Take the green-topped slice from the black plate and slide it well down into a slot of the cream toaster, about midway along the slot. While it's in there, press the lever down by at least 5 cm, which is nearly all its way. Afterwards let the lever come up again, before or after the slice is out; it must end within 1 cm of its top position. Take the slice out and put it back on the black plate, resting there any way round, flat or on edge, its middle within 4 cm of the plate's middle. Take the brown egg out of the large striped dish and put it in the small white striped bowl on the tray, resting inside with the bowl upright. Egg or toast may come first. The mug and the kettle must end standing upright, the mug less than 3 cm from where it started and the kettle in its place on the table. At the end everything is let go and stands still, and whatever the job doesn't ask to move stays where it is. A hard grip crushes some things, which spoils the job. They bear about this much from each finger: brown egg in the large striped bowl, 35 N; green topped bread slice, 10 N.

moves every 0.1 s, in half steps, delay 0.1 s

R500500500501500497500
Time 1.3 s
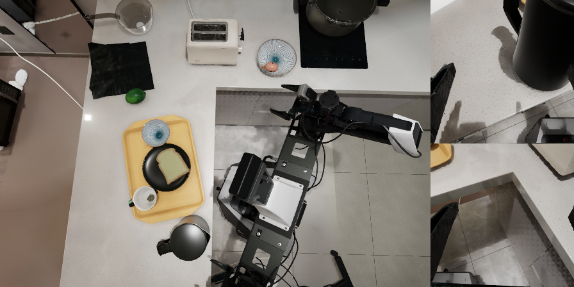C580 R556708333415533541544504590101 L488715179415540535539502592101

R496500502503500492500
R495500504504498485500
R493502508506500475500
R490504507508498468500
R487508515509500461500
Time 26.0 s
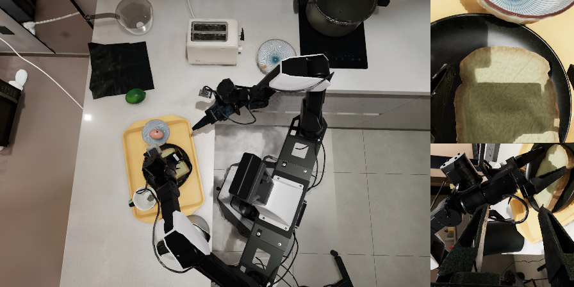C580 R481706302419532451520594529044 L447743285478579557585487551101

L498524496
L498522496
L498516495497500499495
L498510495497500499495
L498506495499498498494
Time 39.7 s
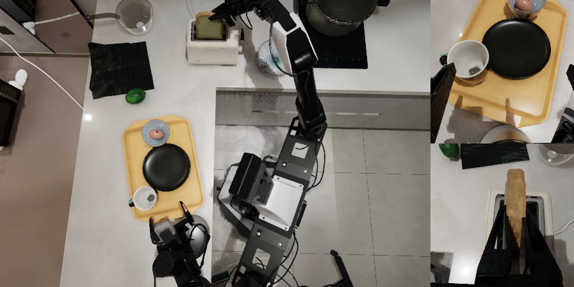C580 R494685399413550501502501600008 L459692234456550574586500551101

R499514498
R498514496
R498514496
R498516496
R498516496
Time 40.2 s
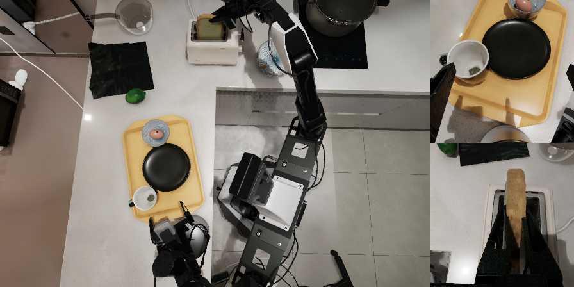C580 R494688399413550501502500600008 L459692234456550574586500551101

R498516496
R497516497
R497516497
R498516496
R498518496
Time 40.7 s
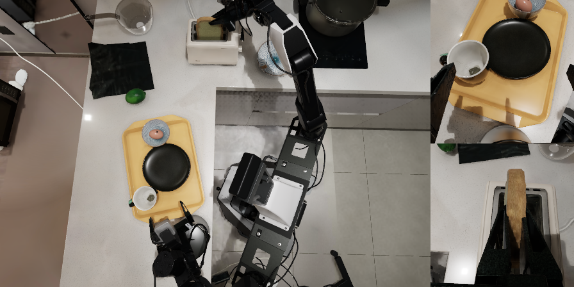C580 R494691399413550501502500600008 L459692234456550574586500551101

R498518496
R498518496
R499516498
R497516499
R497518499
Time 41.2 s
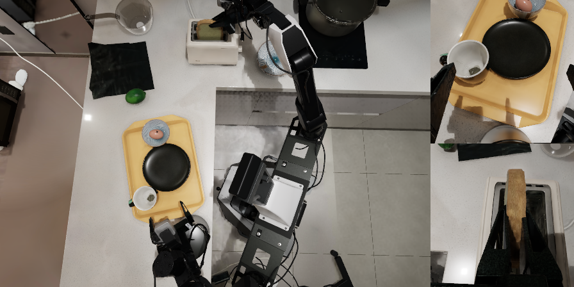C580 R494694399413550502502500600008 L459692234456550574586500551101

R498520496
R499520498
R499518498
R499518498
R498520496
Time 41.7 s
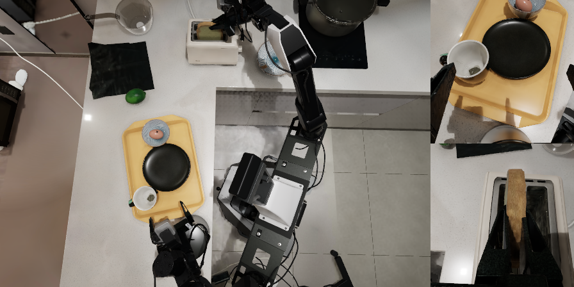C580 R494698399413550502502500600008 L459692234456550574586500551101

R497520497
R497520497
R499520498
R499518498
R499518498
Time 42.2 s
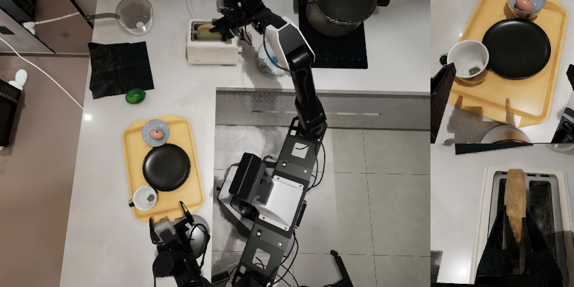C580 R494702399413550502502500600008 L459692234456550574586500551101

R497518497
R498514496
R498510496
R499510498
R499508498
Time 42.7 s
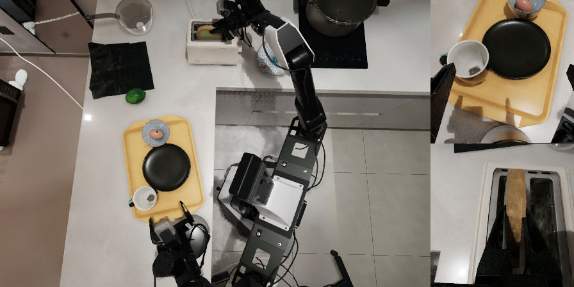C580 R494703399413549502501499600008 L459692234456550574586500551101

R499508498
R499508498
R499506498
R499504498
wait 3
R500502500500500500532
R500502500500500500532
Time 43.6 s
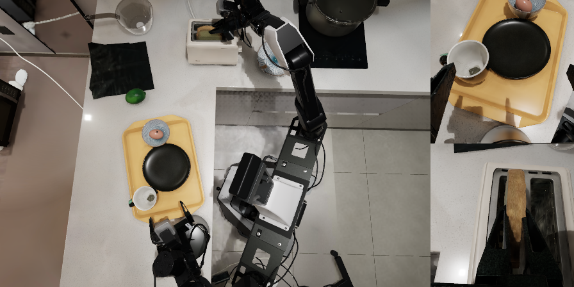C580 R493704399413549502501499600014 L459692234456550574586500551101

R500500500500500500520
hold
R500494500
R500494500
hold
R530496498500500491500
R562494496500500480500
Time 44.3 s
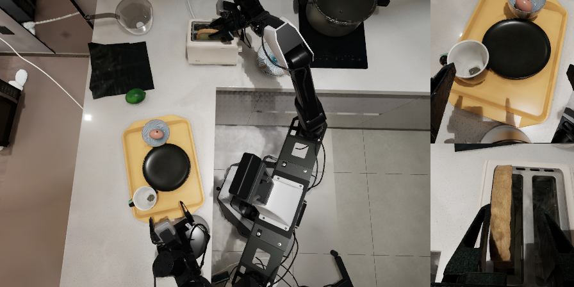C580 R494705398414551501501500600039 L459692234456550574586500551101

R563488498500502480500
R563480503503502481470
R569486502501500478470
R564490506500504480482
R558494516499504478500
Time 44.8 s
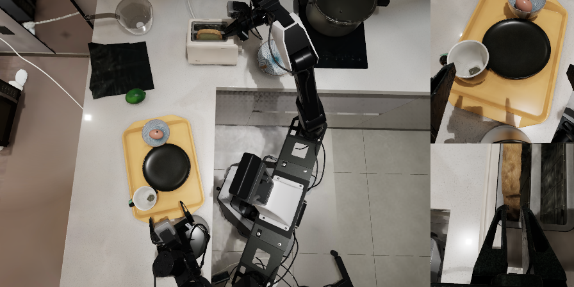C580 R510705397425566500501501600011 L459692234456550574586500551101

R555502521500502476500
R551504525499502478500
R538508520498502486500
R525516517500502489500
R519520513500502489500
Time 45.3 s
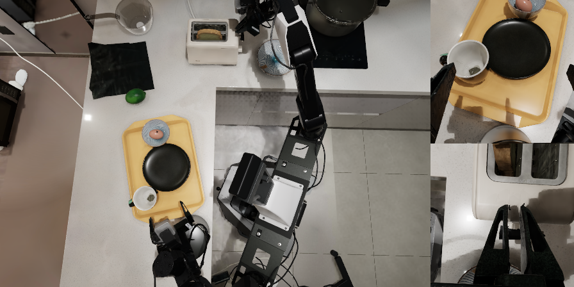C580 R520705400436577501501500600010 L459692234456550574586500551101

R515520509500502489500
R512516508500500491500
R510514507
R510512507500500496500
R510514507499500494500
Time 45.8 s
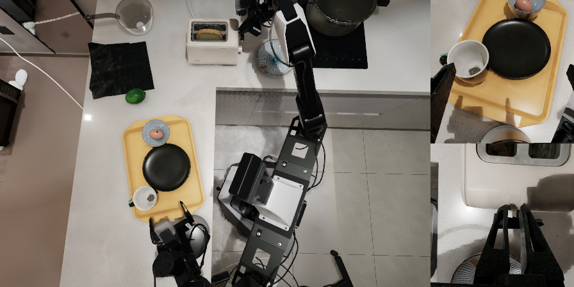C580 R523709402442582501502500600010 L459692234456550574586500551101

R510514509499500494500
R507510506
R504506505
hold
hold
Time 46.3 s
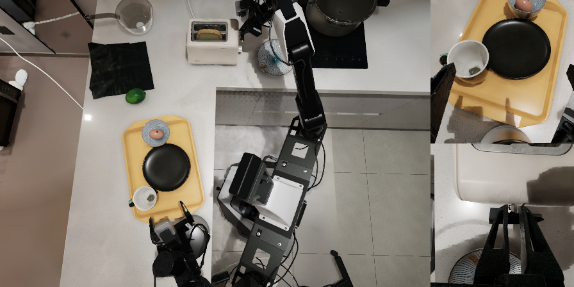C580 R524711403445583501502501600010 L459692234456550574586500551101

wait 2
R503504501
R503510501
R500514500
R499514498
R499514498
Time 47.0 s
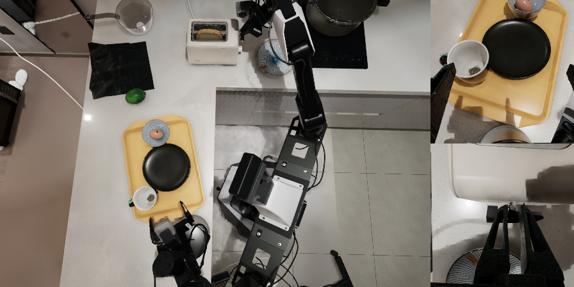C580 R525713403445583501502500600010 L459692234456550574586500551101

R499514498
R499514498
R497514497
R497518497
R496522495
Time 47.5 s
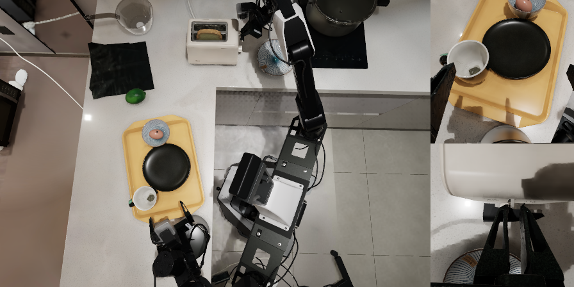C580 R526715404445583502503499600010 L459692234456550574586500551101

R496522495
R497520497
R497520497
R496522495
R496524495
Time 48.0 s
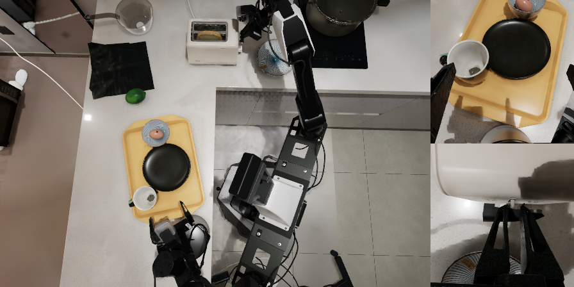C580 R526718404445583502503499600010 L459692234456550574586500551101

R496524495
R496522495
R496522495
R497524497
R496524495
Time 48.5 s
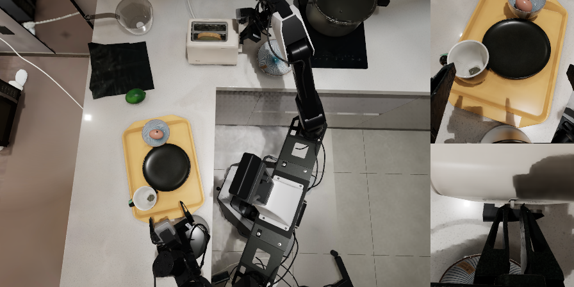C580 R526721404445583502503499600009 L459692234456550574586500551101

R497526497
R496526495
R496526495
R496524495
R497524497
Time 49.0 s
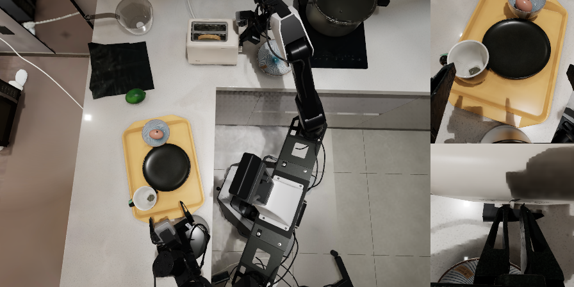C580 R526725404445583502503499600009 L459692234456550574586500551101

R494526496
R494526496
R494526496
R494518496
R494512496
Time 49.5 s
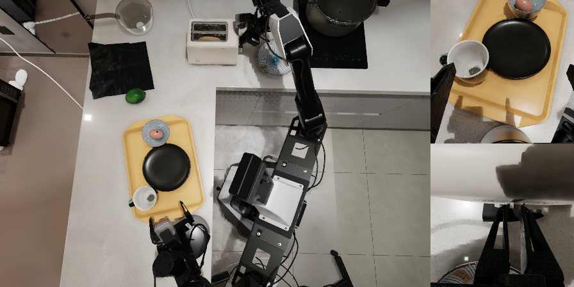C580 R526728404445583502503499600009 L459692234456550574586500551101

R494510496
R497510497
R496508495
R496508495
R496508495
